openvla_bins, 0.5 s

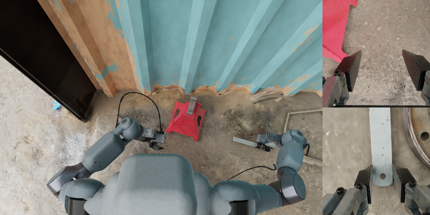R 568 223 1513, -23 23 95, 28 -92 29, 27. L 15 193 1377, 54 33 78, -15 94 -30, 55. Camera 1537, 0 -30 -95

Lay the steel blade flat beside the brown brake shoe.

128 129 134 128 128 127 0 128 128 128 128 128 128 141
